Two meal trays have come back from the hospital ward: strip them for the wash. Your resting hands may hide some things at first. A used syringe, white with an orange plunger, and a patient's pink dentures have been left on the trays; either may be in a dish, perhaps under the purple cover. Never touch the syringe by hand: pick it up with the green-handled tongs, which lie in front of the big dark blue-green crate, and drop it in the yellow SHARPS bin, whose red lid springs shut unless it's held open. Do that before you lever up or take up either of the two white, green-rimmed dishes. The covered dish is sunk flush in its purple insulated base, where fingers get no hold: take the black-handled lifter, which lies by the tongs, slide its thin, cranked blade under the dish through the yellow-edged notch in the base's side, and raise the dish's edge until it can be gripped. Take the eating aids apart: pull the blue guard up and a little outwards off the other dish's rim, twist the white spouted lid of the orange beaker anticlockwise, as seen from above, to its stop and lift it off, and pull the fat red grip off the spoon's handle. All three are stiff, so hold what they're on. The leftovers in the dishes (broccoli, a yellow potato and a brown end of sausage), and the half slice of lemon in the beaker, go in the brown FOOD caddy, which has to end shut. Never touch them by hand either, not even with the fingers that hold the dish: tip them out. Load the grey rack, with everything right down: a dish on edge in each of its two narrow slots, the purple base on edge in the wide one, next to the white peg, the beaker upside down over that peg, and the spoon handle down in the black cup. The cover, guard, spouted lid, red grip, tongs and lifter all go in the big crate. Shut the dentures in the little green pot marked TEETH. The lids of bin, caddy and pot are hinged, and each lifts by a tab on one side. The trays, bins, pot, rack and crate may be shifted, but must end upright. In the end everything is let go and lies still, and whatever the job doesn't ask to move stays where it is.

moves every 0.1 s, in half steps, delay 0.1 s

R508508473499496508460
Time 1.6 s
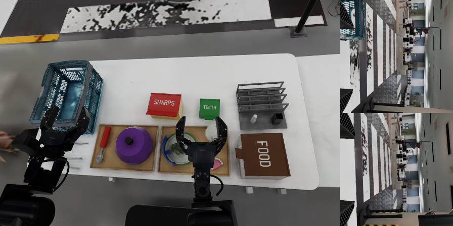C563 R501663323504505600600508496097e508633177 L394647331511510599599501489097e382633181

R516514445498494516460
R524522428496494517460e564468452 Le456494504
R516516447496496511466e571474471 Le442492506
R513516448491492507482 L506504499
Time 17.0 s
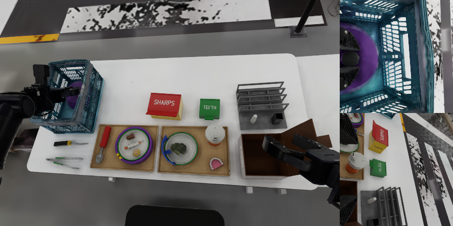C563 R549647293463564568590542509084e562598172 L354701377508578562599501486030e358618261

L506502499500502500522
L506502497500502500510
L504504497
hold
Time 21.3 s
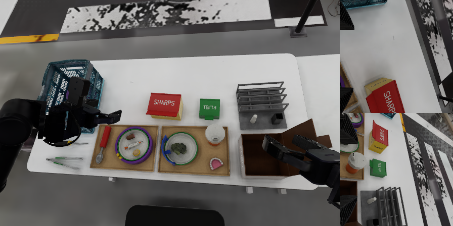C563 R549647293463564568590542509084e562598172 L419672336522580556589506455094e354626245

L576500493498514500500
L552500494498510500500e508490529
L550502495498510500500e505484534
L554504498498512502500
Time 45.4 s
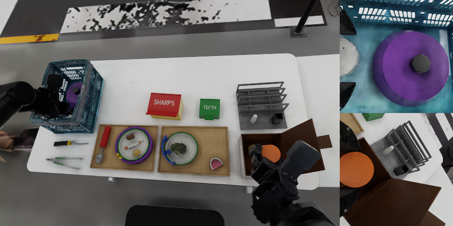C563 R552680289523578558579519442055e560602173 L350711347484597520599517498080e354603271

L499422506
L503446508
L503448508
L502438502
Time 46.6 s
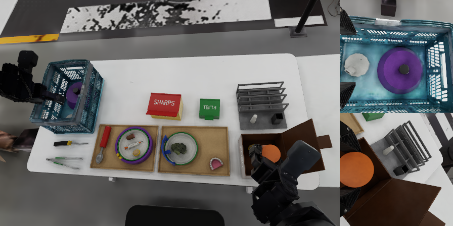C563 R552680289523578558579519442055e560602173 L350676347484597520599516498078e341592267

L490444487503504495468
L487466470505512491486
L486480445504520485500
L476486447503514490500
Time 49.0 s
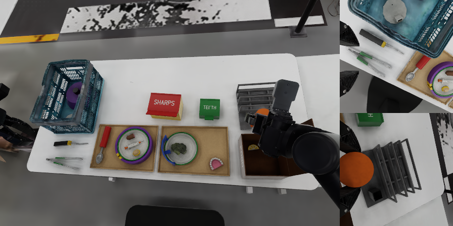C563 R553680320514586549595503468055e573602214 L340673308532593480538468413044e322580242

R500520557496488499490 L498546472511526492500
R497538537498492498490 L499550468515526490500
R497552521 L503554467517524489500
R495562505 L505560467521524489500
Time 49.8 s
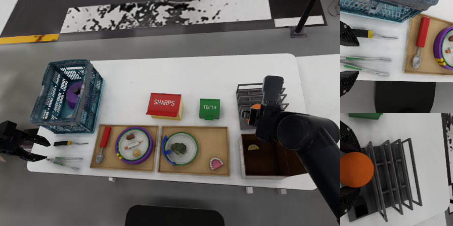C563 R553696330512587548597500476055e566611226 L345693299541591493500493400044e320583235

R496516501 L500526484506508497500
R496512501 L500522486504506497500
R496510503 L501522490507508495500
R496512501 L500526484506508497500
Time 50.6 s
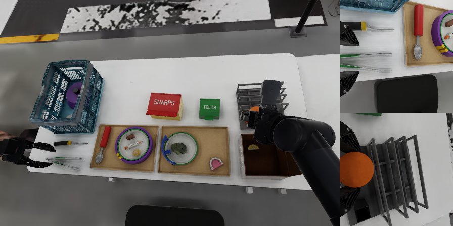C563 R553701330512587547597500476055e565613226 L346701295547588500488506401044e322587235

R496508501 L501516490504504497500
R496504501498500502517 L497510492
R498502500498500502517 L497506494
R496502501500500502515 L498504498
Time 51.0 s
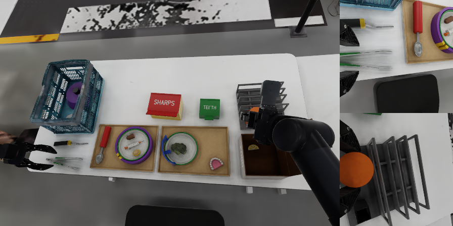C563 R553702330512587547597500476061e564613226 L346702294548588501487508401044e322588235

R496502499500500500507 L498504498
R496502499 L497504496
R496500499 L499504496
L499504496
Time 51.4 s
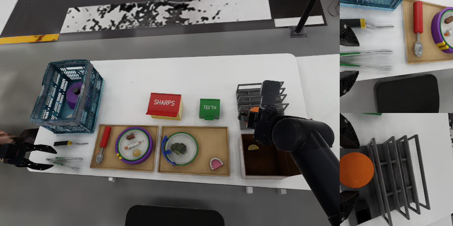C563 R553702330512588547597500476072e564613227 L346703294548588501487508401044e322588236

hold
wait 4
Le500486516
Le503474532
L498498502e506466544
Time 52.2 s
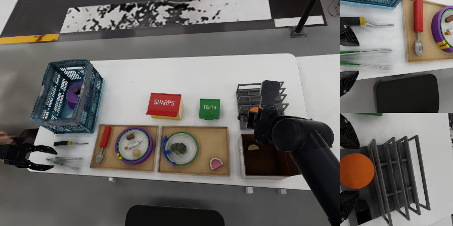C563 R553702330512588547597500476072e564613226 L346704293548588500487507401044e323587238

L497496505e510460553
L496490517e512460555
L490488516e508466541
L482486515e504472528
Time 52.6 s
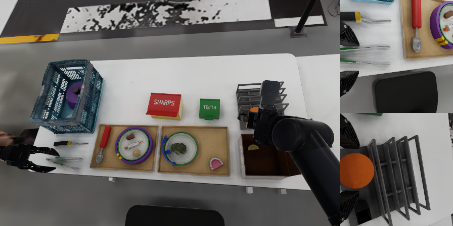C563 R553702330512588547597500476072e564613226 L348705292549587498485506401044e324584244

L482488515
L490490518
L497488521
L497488521504496499500
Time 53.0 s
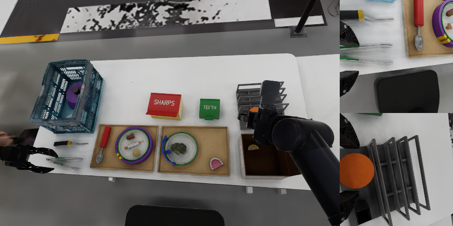C563 R553702330512588547597500476072e564613226 L346705291547588497485505401044e324582246

L497488521
L498492512
L497494508
L499498504
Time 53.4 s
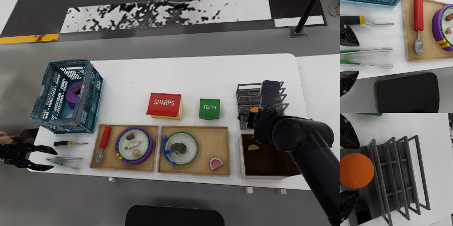C563 R553702330512588547597500476072e564613226 L346703294547588499486507401044e324581247

hold
hold
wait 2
R497472494500498500500 L498510502
R494442489 L498520502
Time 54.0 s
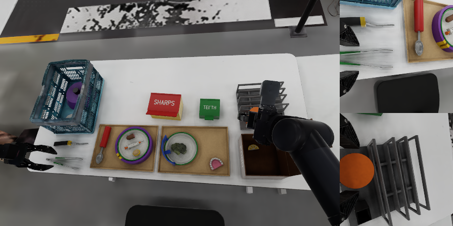C563 R552701330512588547597500476072e565613226 L346703294548588500487507401044e325582247

R497432490504496497500 L498526498500502502500
R478442491507486493470 L498530498
R460452492508478489470 L498536500
R447460496512474486476 L496540499498502500500
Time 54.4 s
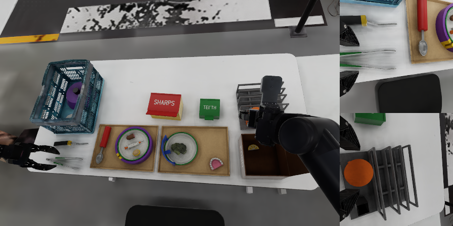C563 R550689328512586550598497482059e569608223 L346708295547588500486508401044e327586251

R443466498514470484491 L493540497
R437474495512468484500 L493526497500502502480
R435476497514468484500 L495512497500502502480
R435476497514468484500 L500502498500500500484
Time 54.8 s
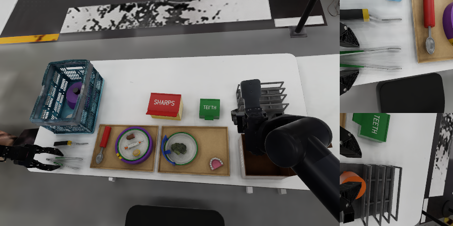C563 R539682328511579561599486501042e571605221 L345714295547588499485507401035e331592254

R432478494512468484500 L502500498500500500493
R435478495512468484500 L507472493498498500500
R435480497514466484500 L515444490496498501500
R435484497514466484500 L534434497494494503500
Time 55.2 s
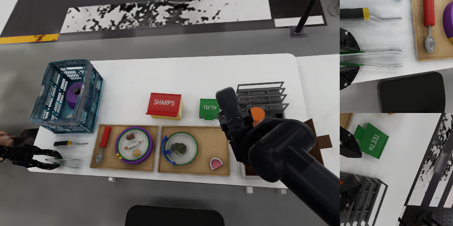C563 R526676328504570571593471523042e571605221 L345710293545589498485505401026e328586251

R435488495512468484500 L551440505490492503507
R437492497512470484500 L572446508488492504500
R437496497514470484500 L574454511489490506500
R457502494507480491500 L555470506492494503500
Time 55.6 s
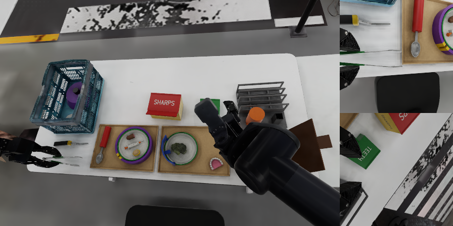C563 R514674329497562578581456538042e571605222 L355700294540591493493496400026e323576245

R457504494505480491500 L553474506493494505500
R452500503512474486500 L557474506487490510500
R457504496507480491500 L557474506490494503500
R457510494507480491500 L558476510495494505500
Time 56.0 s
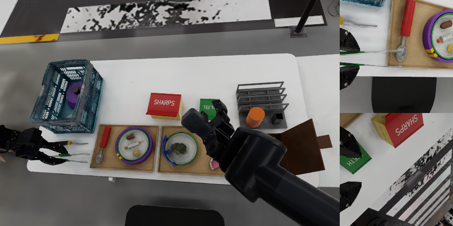C563 R507674328491558581573449546042e570606223 L363696295537592490498490401026e323573246

R450506501512474486500 L562480507494488511500
R459512494507482491500 L558480508497494505500
R461516496506482489500 L556482508499496506500
R452514501510474484500 L560486507498488512500
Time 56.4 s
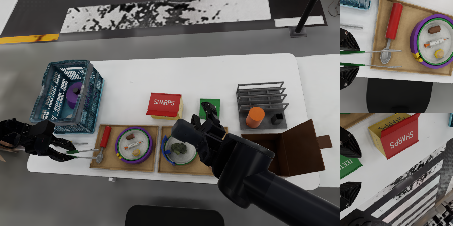C563 R499675328483554583561440551042e568608224 L373693296532594489506486401026e325570250

R461516496505482491500 L558482508499496506500
R463518497507482491500 L553488506501496508500
R452520501512474484500 L560494507502488514500
R463520495506482489500 L555492502503496508500
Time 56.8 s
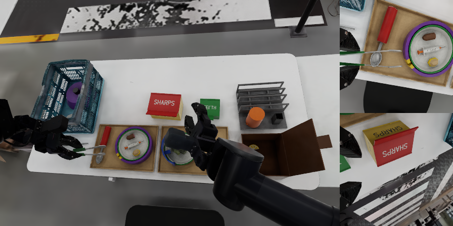C563 R491677329475549583547431555042e567610227 L383691298525596491515487402026e329569257

R463522495507482491500 L551496505505496509500
R452522501512474486500 L559502505508488515500
R463522497504482489500 L555498502507496507500
R469520496504484489500 L545500502507496507500
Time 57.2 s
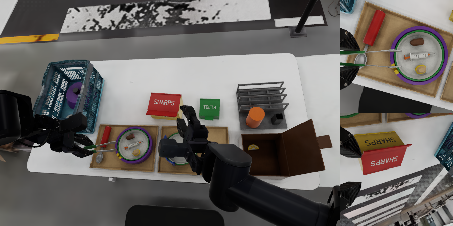C563 R482681328466547582532424557042e564613230 L395691300518598497522493403026e337569268

R466514501508480489500 L543504504508492511500
R463520497506480489500 L555500504507496509500
R482514501505490493500 L531500502505498505500
R484510500503492495500 L521502505503496506500
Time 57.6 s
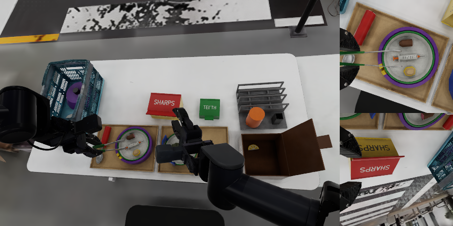C563 R476683328460545580521419555042e562614232 L402691301512599502527499404026e342571273

R482510501505490493500 L521502505503496506500
R482510501503490493500 L525500506505498505500
R484510498501492496500 L519500503505496505500
R488506502503494495500 L516502502
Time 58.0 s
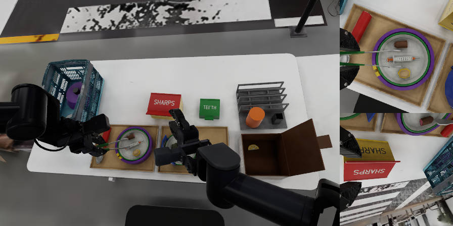C563 R473684328457544579514417554042e561615233 L406691302508600506529503404026e347572277

R488508500503494495500 L514502502503498504500
R488508500501494496500 L515502504503496504500
R488508500501492496500 L517500504503498504500
R492504501502494498500 L510500503
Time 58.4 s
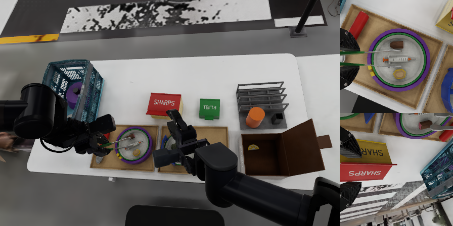C563 R471685328454544578510416553042e560615234 L409692302505600508531506405026e350574279

R498506500 L506500501
L500502500
hold
hold
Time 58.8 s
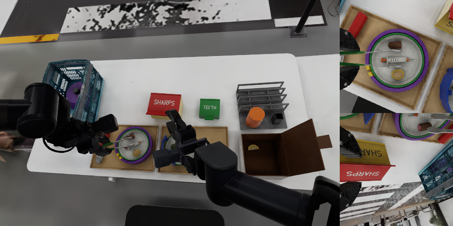C563 R470686328453543577508415553042e559615235 L410692302504600508531506405026e352574280

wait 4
R490508518 L500516500498498498500
R481516535 L500534500495496497500
R478518546 L499546496492494497500
R481520547 L497548494492494497500
R491486536498502500500 L497528496496496499490
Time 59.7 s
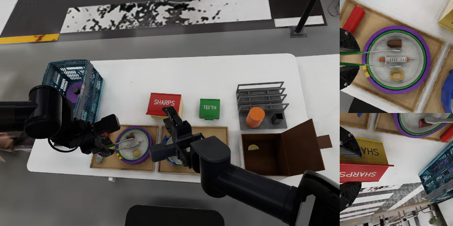C563 R466689334453544577508416553042e556618238 L410698303506600505534502406026e353577280

R500450526494502501500 L497510494
R504428530482500503500 L502502498498500500476
R505428536473500506500 L502502498498500500479
R506434544479502505500 L500470498500500500483
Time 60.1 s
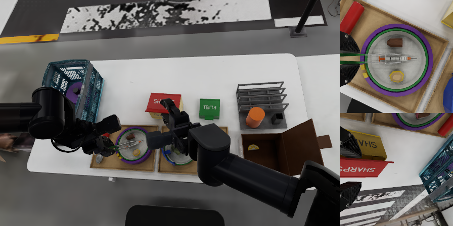C563 R465683338453552571509423563042e555616242 L410700302506600504535501406018e353578280

R508450543484502504500 L499440496500500500483
R508464539482502505500 L503422504500502498483
R507474531488502502500 L505444505
R508476539486502502500 L505474503
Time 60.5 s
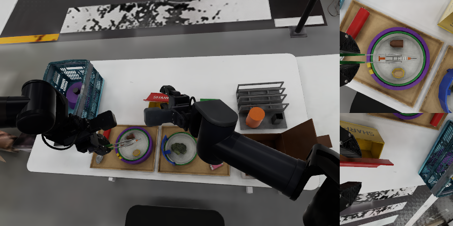C563 R466675345451560563511433573042e556612247 L409690302506600503535500406018e351573279

R508482539480500503500 L502494498
R512474551484502504500
R509482533492502503500
R508492525492502501500
